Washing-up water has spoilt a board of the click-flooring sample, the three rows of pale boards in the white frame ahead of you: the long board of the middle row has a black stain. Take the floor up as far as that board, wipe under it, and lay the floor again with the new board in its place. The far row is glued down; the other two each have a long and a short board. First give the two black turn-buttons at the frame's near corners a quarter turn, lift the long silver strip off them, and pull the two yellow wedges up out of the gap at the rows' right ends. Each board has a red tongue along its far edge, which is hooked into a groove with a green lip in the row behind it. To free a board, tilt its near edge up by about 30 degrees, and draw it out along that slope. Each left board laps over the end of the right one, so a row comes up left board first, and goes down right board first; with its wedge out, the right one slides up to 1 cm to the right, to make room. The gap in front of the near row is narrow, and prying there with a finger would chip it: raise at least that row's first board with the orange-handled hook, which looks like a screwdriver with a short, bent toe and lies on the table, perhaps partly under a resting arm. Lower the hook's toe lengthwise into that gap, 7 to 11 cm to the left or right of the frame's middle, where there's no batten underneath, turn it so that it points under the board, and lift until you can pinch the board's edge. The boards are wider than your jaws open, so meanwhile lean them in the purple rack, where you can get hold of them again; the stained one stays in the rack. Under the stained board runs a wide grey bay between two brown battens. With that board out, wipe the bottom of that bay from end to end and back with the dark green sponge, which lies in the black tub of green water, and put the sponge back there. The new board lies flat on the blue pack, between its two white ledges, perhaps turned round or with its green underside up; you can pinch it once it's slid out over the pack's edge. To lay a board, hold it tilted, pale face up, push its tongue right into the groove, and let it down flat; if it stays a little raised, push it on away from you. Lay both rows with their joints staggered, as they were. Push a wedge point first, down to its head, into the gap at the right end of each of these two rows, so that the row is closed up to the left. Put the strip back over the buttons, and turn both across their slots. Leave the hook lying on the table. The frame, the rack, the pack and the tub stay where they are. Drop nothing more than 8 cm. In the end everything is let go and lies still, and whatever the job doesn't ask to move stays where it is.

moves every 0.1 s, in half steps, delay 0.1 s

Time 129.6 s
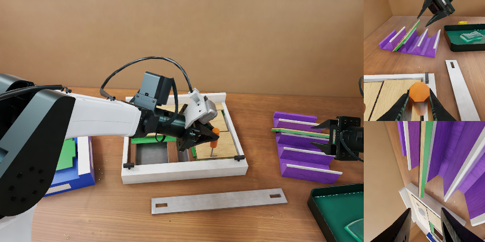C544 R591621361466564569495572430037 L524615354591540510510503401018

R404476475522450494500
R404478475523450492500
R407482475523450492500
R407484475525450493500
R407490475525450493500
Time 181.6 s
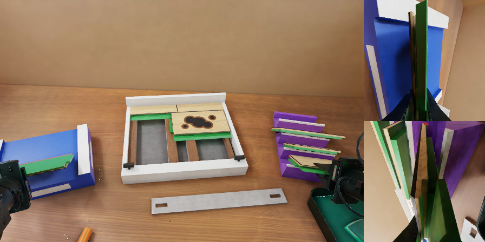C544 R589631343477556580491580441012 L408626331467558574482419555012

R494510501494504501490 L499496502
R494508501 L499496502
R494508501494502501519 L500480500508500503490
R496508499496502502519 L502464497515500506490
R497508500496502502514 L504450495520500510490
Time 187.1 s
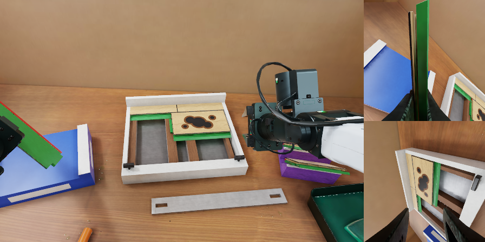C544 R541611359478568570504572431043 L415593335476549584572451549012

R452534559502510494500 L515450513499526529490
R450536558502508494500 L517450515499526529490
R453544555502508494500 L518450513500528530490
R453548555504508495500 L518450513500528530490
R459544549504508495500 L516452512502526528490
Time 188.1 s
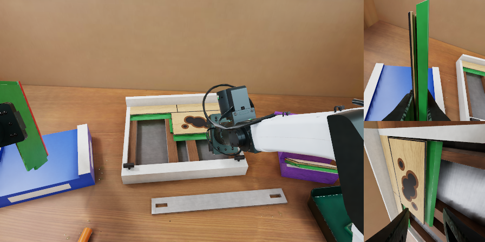C544 R524633372481572567509569428043 L418587338483550585595487527012

R487504525506508499500 L522454514499538542490
R490494520506506499500 L522456514501538543490
R492494521506506499500 L525458513501538543490
R490496520506506499500 L525460513501538543490
R490496520506506499500 L523462512501538543490
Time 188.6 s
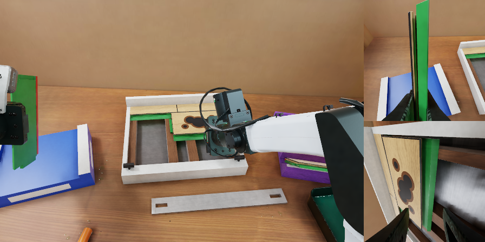C544 R523635373482572567508569428043 L421585339487551585599514507012

R492498514504506498500 L523464512501538543490
R499500509 L523466512503540544490
R501500506 L523466512503540544490
L526466512504540542490
L526468512504540542490
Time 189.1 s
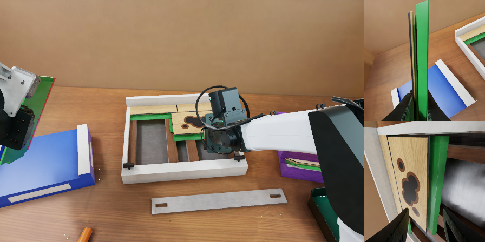C544 R522635375484571569507570429043 L424585341491552585592537487012

L526470512505540541490
L525472513507538542490
L525474513507540542490
L525478513507540542490
L525486510504540542490
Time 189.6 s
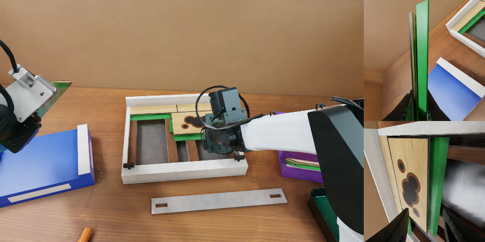C544 R522635376484571569507571430043 L427586342497552585572560466012

L527490510505540541490
L527496510505540541490
L527504510505540541490
L527516507502540541490
L526526504501540540490
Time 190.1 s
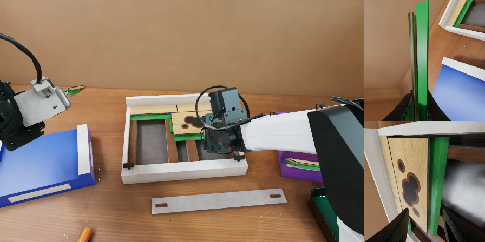C544 R522635376484571569507571430043 L429585344501550587548576456012

L528528503501540540490
L528528503502538538490
L528528503503536534490
L523524502503530527490
L522522501500526520490
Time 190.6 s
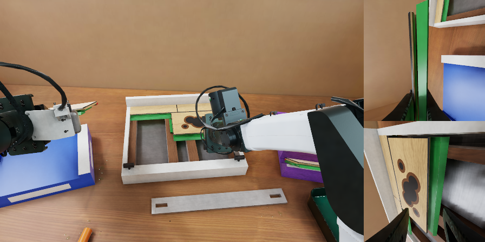C544 R522635376484571569507571430043 L432592345506550586514585449012

L519518501501522516490
L519516501502520514490
L519516501502520511490
L519516501500520510490
L517514500501516508490
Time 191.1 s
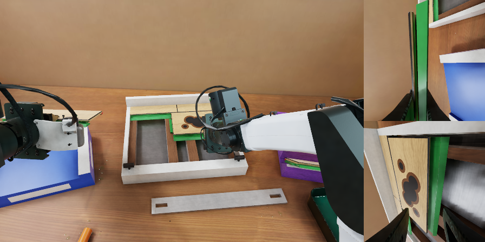C544 R522635376484571569507571430043 L434596346508551586498586449012

L516508499500512503490
L516502499500510500490
L513498499500508497490
L513498499500508497490
L511498498501506496490
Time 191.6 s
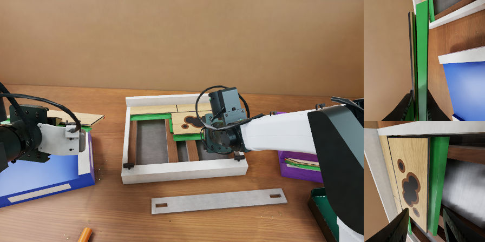C544 R522635376484571569507571430043 L434598346509551585492586449012

L511496498501506496490
L510498500501506496490
L508498499
L503498500
hold
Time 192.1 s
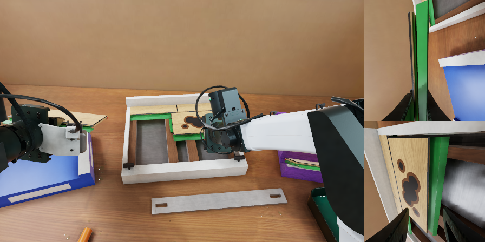C544 R522635376484571569507571430043 L436597346512551585492586450012

hold
hold
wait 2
R499516502
R495532504
R495544504
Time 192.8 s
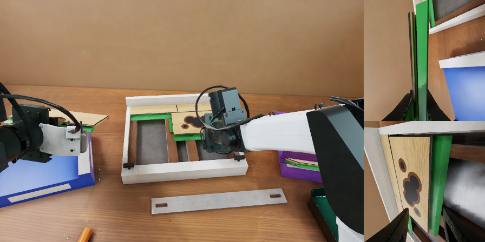C544 R522635377484569570507572431043 L436597346513551585492586450012

R496550499496498499500
R500534497
R502520494
R505510494
R505508494
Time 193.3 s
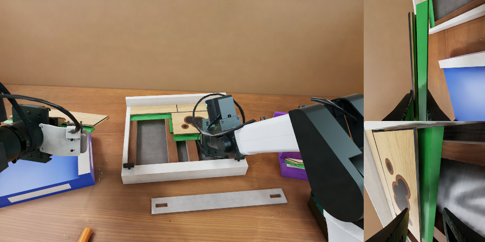C544 R521641378483570570507571430043 L436597346513551585492586450012

R505510506
R506510519
R505508531501502498500
R505506534
R508504523
R509502514
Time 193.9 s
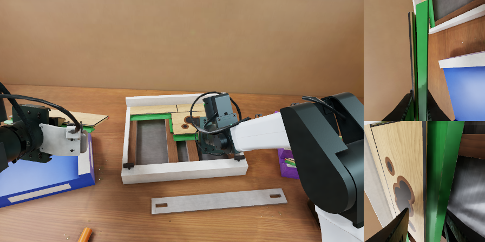C544 R519642381482569570507572431043 L436597346513551585492586450012

R510488507506500499500
R511474508511500498500
R510462510518500499500
R509452511523502499500
R510438517527502500500
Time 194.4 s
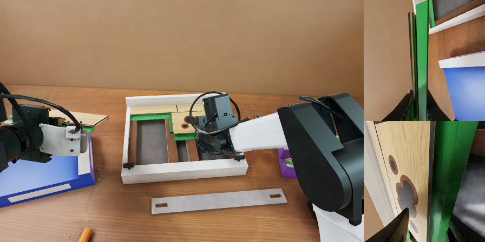C544 R518642383481567572507574433044 L436597346513551585492586450012

R512426521530504500500
R514418525532506501500
R518420523530506500500
R521438512524506498462
R520456502518506496462
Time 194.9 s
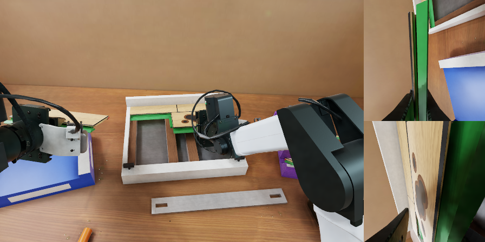C544 R517635387479554581505584446033 L436597346513551585492586450012

R522474494512506497484
R522500484502506497495
R521494488502506497495
R520494490502506497495
R520494490501506496490
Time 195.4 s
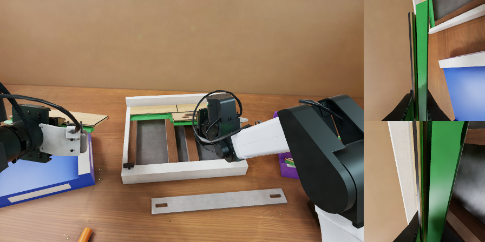C544 R517632388479549585505587451012 L436597346513551585492586450012

R519494491501506496490
R516488482501506496490
R513482472500506497490
R509476467500506497490
R509472467
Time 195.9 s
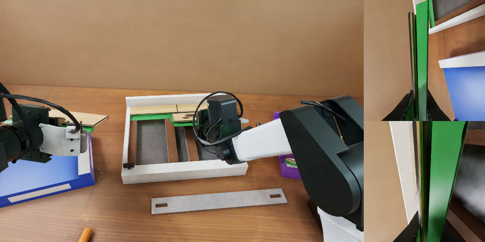C544 R518632387479548585505587452012 L436597346513551585492586450012

R507452473
R509426481
R509400484507504500490
R507384487510504503490
R506402495513504502490
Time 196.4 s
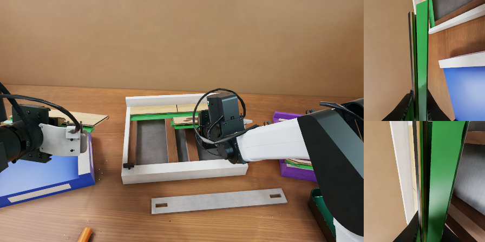C544 R519627380481554582507584447012 L436597346513551585492586450012

R500426503513504502490
R500448507510502503490
R500456507509502501490
R500454507510502503490
R500454507510502503490
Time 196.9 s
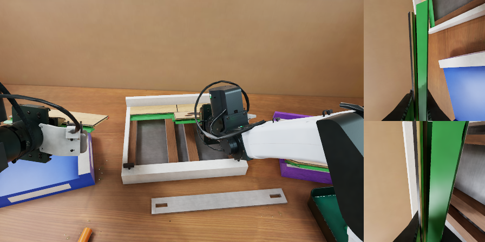C544 R519622379482553583507585448012 L436597346513551585492586450012

R500454507510502503490
R498462506508502503490
R498476506
R499494502
hold
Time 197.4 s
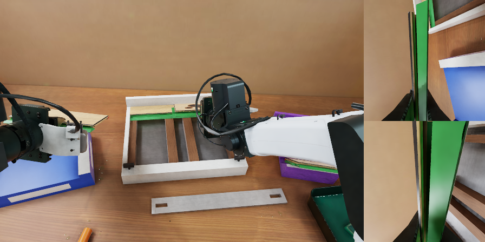C544 R519616380482549586505587452012 L436597346513551585492586450012

R501506498
R501506498
R501504498
R498504499
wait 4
R524490500497502500490
R548480502496504499490
R571464505496506502490
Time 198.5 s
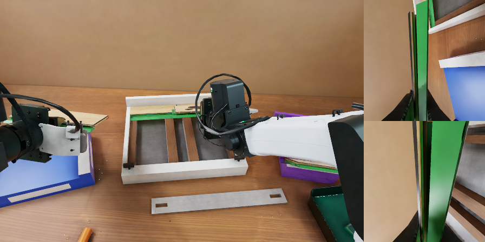C544 R520618379483551584506586449012 L436597346513551585492586450012

R586450511498506503490
R582450513500504503490
R576456511500502503490
R574466507496500502490
R581470507494500501490
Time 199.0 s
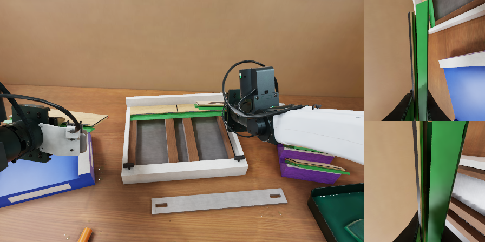C544 R536612380489556582501583444012 L436597346513551585492586450012

R556472508
R556474508502498501490
R562478506499498502490
R578482505496500502490
R562480506
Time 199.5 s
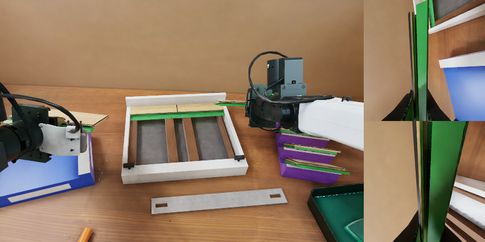C544 R549611380491560580498580440012 L436597346513551585492586450012

R560482506500500500490
R564488504497498500490
R575490505494500501490
R561492507
R560502509497498500490
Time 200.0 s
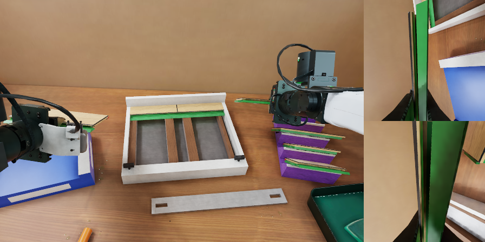C544 R566608380496563577493577437012 L436597346513551585492586450012

R564518507493498503490
R577530506489498502490
R561534507490498500490
R559542508489498502490
R559544508489498502490
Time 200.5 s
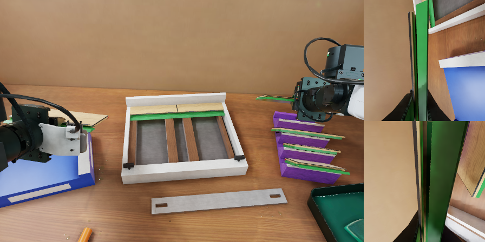C544 R580608381500565576491575435012 L436597346513551585492586450012

R560546509490498503490
R558544505490498503490
R546544504490498503490
R535540506493496503490
R531540505493496503490
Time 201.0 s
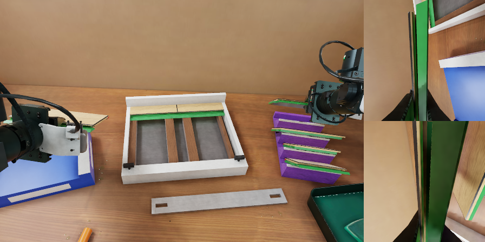C544 R591612381502568573488573432012 L436597346513551585492586450012

R529540504493496503490
R525538503493496503490
R522536504495496504490
R520536502494496505490
R522536504494496505490
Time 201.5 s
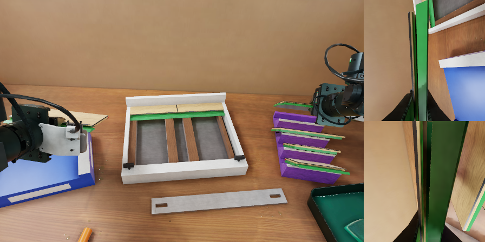C544 R595614381503569572488572431012 L436597346513551585492586450012

R522536504495496504490
R516534502495496504490
R509530501495496504490
R508528503495494504490
R506528502495494504490
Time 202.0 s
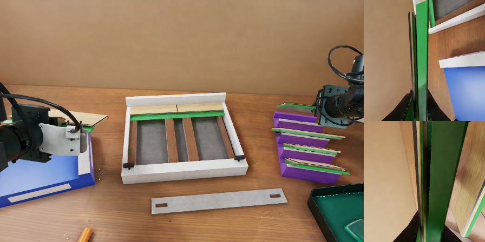C544 R597615382503570571487571431012 L436597346513551585492586450012

R506528502495496504490
R506530502495496504490
R504526501
R503514500
hold
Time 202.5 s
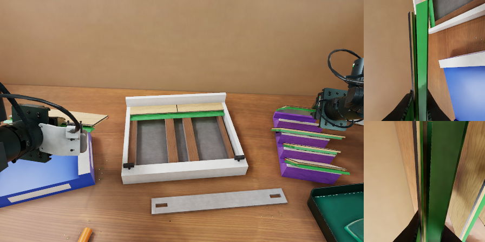C544 R598618382502572570487569429012 L436597346513551585492586450012

hold
hold
hold
hold
R500514510
R502528521497500500490
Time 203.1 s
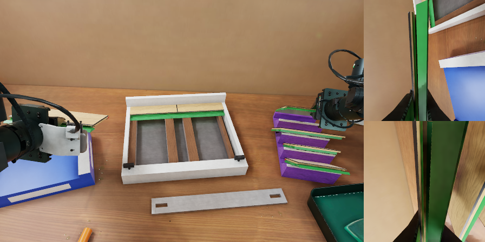C544 R598619382500572570488569429012 L436597346513551585492586450012

R502542528
R499546532496500499490
R497538528
R501528526
R499522522
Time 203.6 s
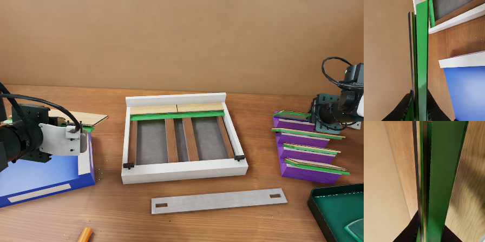C544 R599627386500574567487567426012 L436597346513551585492586450012

R496522519501500498490
R495524516
R494524515
R493516513
R493506510
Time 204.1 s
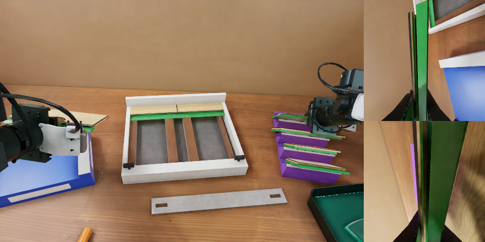C544 R600632389500574567487567426012 L436597346513551585492586450012

R491502509
R493502507
R491502506501500498515
R491502506500500500515
R492504504500500500512
R493508500
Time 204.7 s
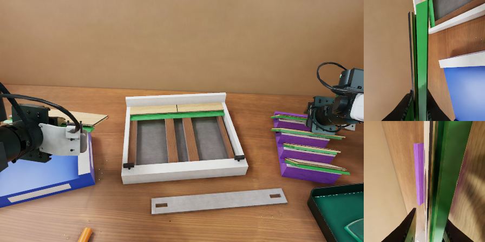C544 R600631390500573568488568427025 L436597346513551585492586450012

R494510498
R497510498
R495498486
R498486476
R496474465
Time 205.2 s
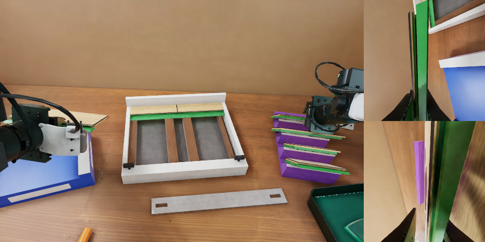C544 R599631390500573568488568427025 L436597346513551585492586450012

R495458456
R497438453
R500428456
R500432453
R499442450
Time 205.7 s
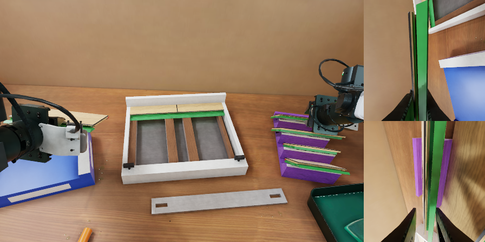C544 R598626385499574567488567427025 L436597346513551585492586450012

R501458458
R502470470
R502482477
R504486478
R504486478
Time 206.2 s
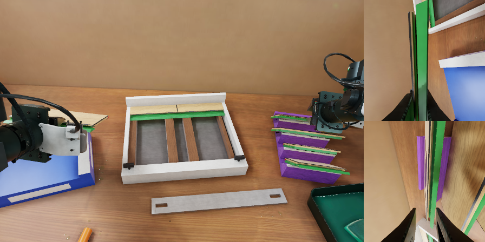C544 R597622382500574567488567427025 L436597346513551585492586450012

R506484485
R507486490
R502494494
hold
R498504499
